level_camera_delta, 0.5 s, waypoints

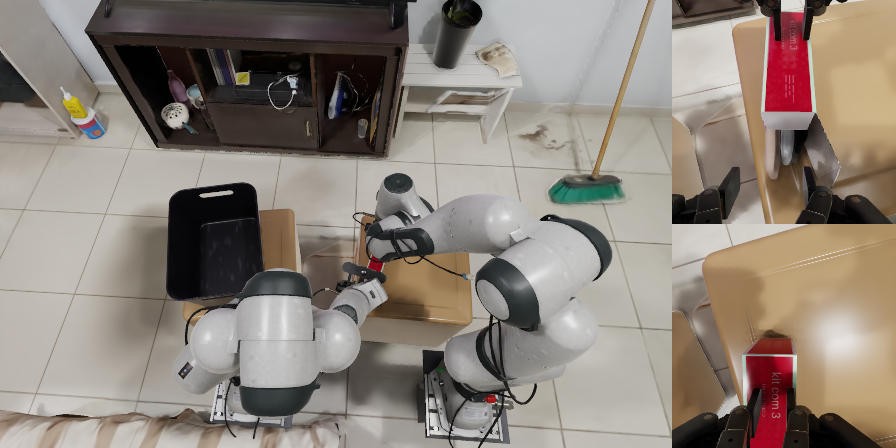R 150 1155 548, 1 100 1, 94 0 -34, 26. L 83 1187 416, 20 83 52, 94 -2 -34, 58. Camera 1269, 0 88 47, 100 0 0

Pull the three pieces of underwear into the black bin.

R499507502499500501501 L501500504503500501501
